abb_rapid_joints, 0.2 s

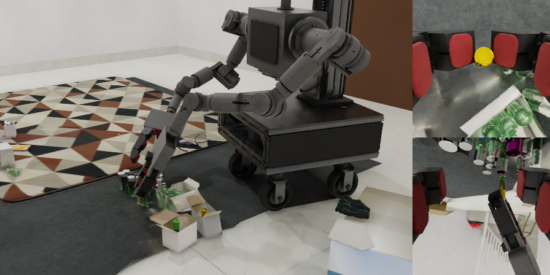R joints 108 -63 49 78 77 -26 -62, 546 -186 144, 55 66 -50, -81 57 -13, 106. L joints -124 -113 148 -44 0 57 -48, 633 14 99, 45 -22 -87, -31 -95 8, 2. Camera 941 1679 947, -32 -88 -34, -94 34 0
T_ROB_R: MoveAbsJ [108.0,-62.7,49.3,78.2,77.4,-26.0,-61.6], vmax, fine, tool0;
T_ROB_R: g_MoveTo 106.0;
T_ROB_L: MoveAbsJ [-123.9,-113.0,147.5,-44.4,0.1,57.1,-48.5], vmax, fine, tool0;
T_ROB_L: g_MoveTo 2.3;

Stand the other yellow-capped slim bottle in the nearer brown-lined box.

T_ROB_L: MoveAbsJ [-125.0,-112.4,149.8,-44.5,-1.8,57.6,-49.4], vmax, fine, tool0;
T_ROB_L: g_MoveTo 0.0;
